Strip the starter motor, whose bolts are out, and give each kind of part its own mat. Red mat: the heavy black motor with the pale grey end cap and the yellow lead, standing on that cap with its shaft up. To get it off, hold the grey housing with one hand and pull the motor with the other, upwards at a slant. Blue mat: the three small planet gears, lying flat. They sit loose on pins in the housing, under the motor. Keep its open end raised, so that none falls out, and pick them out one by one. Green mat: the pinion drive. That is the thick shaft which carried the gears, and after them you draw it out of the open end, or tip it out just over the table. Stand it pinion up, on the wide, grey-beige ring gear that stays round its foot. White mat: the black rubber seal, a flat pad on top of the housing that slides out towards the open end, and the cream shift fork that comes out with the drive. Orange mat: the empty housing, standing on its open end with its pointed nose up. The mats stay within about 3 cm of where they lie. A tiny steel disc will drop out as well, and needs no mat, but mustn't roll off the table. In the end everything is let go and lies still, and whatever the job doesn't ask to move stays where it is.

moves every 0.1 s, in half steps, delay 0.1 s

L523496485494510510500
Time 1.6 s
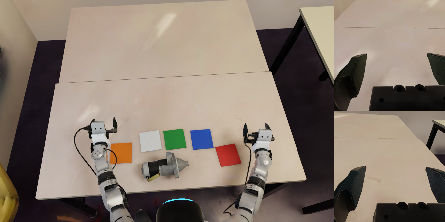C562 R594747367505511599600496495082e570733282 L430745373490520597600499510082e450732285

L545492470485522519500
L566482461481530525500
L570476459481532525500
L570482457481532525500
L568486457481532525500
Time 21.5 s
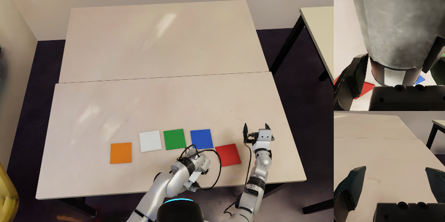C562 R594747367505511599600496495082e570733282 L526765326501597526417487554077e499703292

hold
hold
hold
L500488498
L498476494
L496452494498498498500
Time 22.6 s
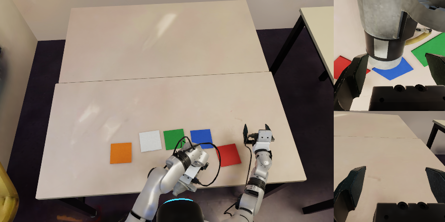C562 R593748365501512599600492500082e571734280 L522749327503597522410493544077e492691294

R463486474495468476500 L475464477477466479505
R461488474495468476500 L481476479479464479500
R463488474495468476500 L483482481479464479500
R465490472495468476500 L483488483479462479500
R467490472495470474500 L483490485481462479500
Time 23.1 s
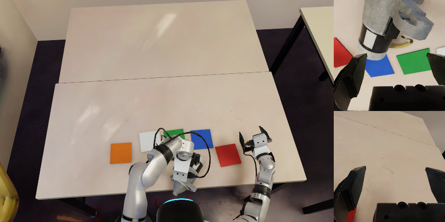C562 R585746359479519596593475526082e575735273 L515743324514599510402512516081e480684296

R467490470497470476500 L485490485481462479500
R465490470497470476500 L485490485481464479500
R467490470497470476500 L487488485481464477500e448498498
R467490470497470476500 L487488485481462477500e448498496
R469490471495470476500 L491488486479464477500
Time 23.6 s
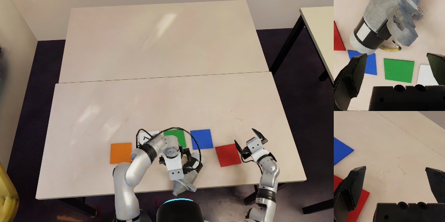C562 R578745353463528589580461546082e579733269 L509742323525597504404525486081e470682295

R471492471495470476500 L491486484479464477500
R471492469495470476500 L489486485479464477500
R471494469495470476500 L487488485481464477500
R471492469497470476500 L491488486481464477500
R473492469497470476500 L489488485481464477500
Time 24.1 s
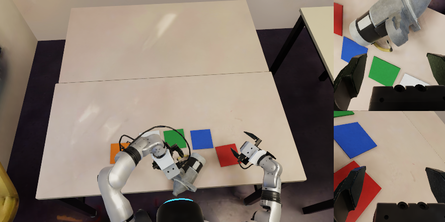C562 R570744346448541575555449566082e582729267 L503739321541591500420536451081e458681292

R473492469495470476500 L491486488481464477500
R473492471495472476500 L491486488481464477500
R473494471495472476500 L493486488481462479500
R473494473497472476500 L493486488483462479500
R473496475497472476500 L497488488483462479500
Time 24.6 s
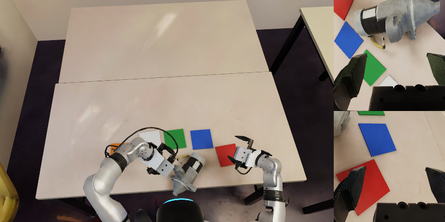C562 R563743339441555559527445579082e584725267 L499737320554584503446538425081e449681287

R473496479497472478500 L499492486483462479500
R471496481495472478500 L503494486483462479500
R473498481495472476500 L503494486485462479500e467510472
R473502481495472476500 L505496486485462481500e469510473
R473504483495472476500 L509496484487462481500
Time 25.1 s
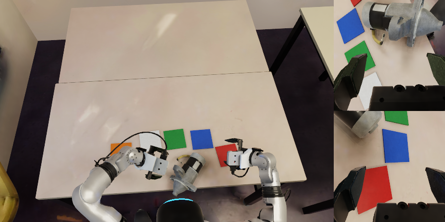C562 R555743334440568542497446584082e585722270 L496736318563576513479533408081e442682281

R471506485495472476500 L515496485487462483500
R471506487495472476500 L515498485489462483500
R472510489495472476500 L515504483487460483500
R470510491493472476500e493476530 L515506481487460483500
R468512491493472476500e493474532 L517506481487460485500
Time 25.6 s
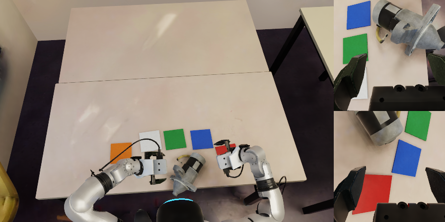C562 R547744332446580526467452581082e583719277 L497737316566570528514525404081e437683276

R468516489491474476500 L519506481489460485500
R464516488491472480500 L519508481489460485500
R468514493493474478500 L519508481489460485500
R474512495495476478500e480480533 L517510481487464487500
R480510497495480482500e485476527 L515508481488470489500
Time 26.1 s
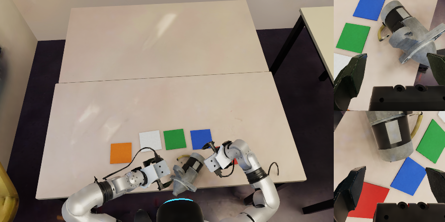C562 R539747329458590510440464572082e579716284 L499738314561566544547514413081e436684274

R484510497495484486500 L515504483492476490500
R486508497494492496500 L515500487496486494500
R490502502498494496500 L515498489496490494500
R490498504500494494500e493478514 L515498489496490494500e498512508
R486498505500492492500e489472518 L515498487496488492500e498514508
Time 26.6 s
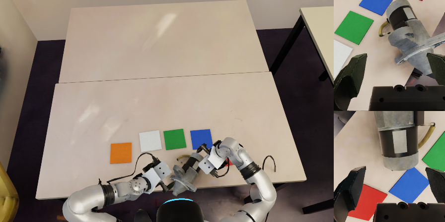C562 R536749328467594504429472565082e576713288 L499740313556566550562508422081e436685275

R484502501496492494500 L515498487498488492500
R482504499494492496500 L515496489498488492500
R490498504 L515496489498494494500
R496494508e498490504 L512494491
R500492510e500490502 L512494493
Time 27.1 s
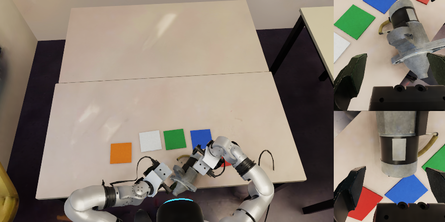C562 R534751327473596499423479560082e574710291 L500741312553566554569504428081e436687277

R496490508502504504500 L512494493
R496492508502504504500 L510494492
R498490510502506504500 L510494492
R496490508502504504500 L508496492
R496492506 L506498496
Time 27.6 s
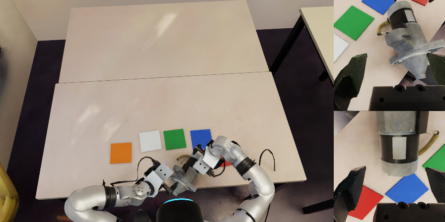C562 R534750327472596499424478561082e574709291 L501740311554565554569504427081e436687277

R498496504
hold
hold
R492502498500494498500 L500502498498494498500
R488502497498490494500 L502504496498486496500
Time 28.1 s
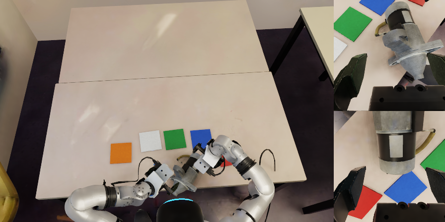C562 R533750328471596500425477562082e574709292 L501740311554565554569503427081e437687278

R488506495498488490500 L504504494496482494500
R492510496497488486500e485480515 L504502494496482494500
R494512496497488486500e485476513 L502500496496482494500
R500512494496494490500 L502500496496490496500
R504514492496498496500
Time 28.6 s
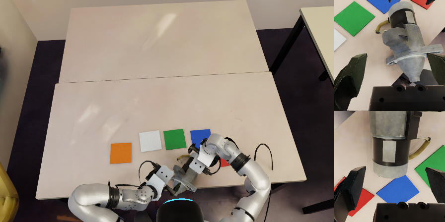C562 R529750328477597497418482554082e571706295 L502741310550564558577499436081e438689280

R504508496
R504504498
R504504498
R504504498
R504504498
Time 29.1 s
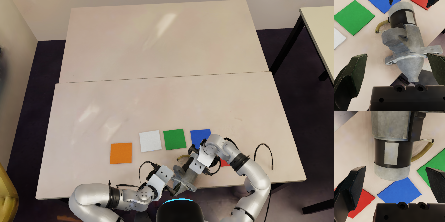C562 R530750328477597497418483555082e571706295 L502741310550564558577498436081e438689281

R502502498
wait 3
R494526498498500500500 L515518517500494502500
R490546498496500500500 L529532529502492502500
R488552501 L532536539502488500500
R494538506 L516520543506486500500
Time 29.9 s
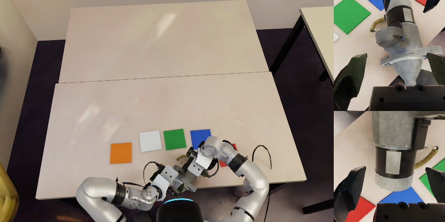C562 R528756326477597494418484555082e570709295 L507746312547567558579498438081e443692288

R494532504500500500500 L514514539508490500500
R494528502e490500506 L513514533506492500500
R494526502e492498506 L511514529504494500500
R498522502 L509508526506494498500
R496518500498500500500 L507506522504494500500e504522506
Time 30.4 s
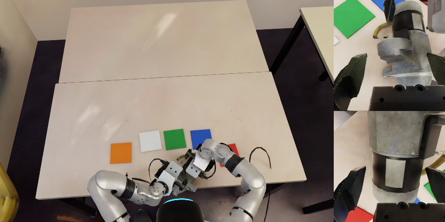C562 R527763326477597494418484555082e568710296 L509750317544566561582500442081e448697293

R494512502 L507504518e500520504
R496512502 L507502518
R498512502 L507502518
R498512502 L507504516504498500500
R498510502 L505504512
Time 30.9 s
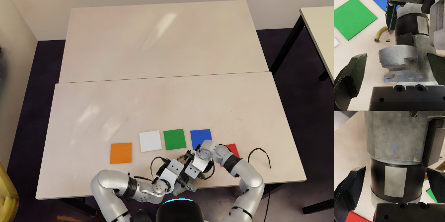C562 R526765326477597492418485555082e567711296 L511752319542566563583500444081e449700294

R498508502 L504502510
R498506502500500500468 L502498510504498498460
R498504502500500500468 L502496508504498498460
R498502502500500500481 L502494508504500498463
R500502500500500500483 L498494510504498500477
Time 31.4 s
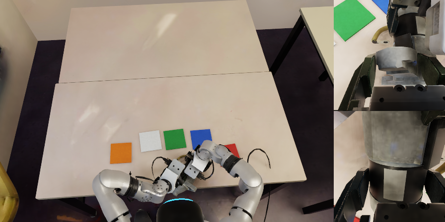C562 R526766326476597493418484555068e567712296 L512753319543566562583499444054e450701295

R502502502500500498483 L498496510504498500477
R500502500500500498483 L498496508504498500477
L500496508
L500496508
L500496508
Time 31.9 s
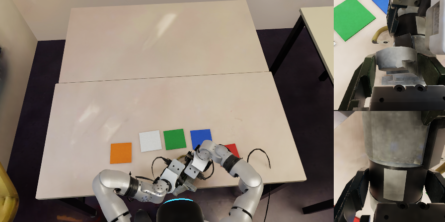C562 R526766326476597493418484555068e567712297 L512753319543565562583499444054e450701295

L500496506
L500496504
L500496504
L500496504
L500496504
L500496504
L500496504
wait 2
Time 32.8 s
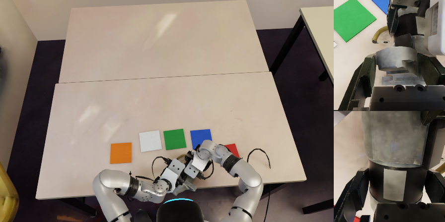C562 R526766327476597493419484556068e567712296 L512753320543565563583500444054e450701294

R502496500502512502490 L500492508504512500490
R504492502506524502490 L499488516508522502490
R504488502510530500490 L499486518512532501490
R506484502512532497490 L499484518514534497490
R504480504514532497490 L497482518516534495490
R502476506516532495490 L495480520518532493490
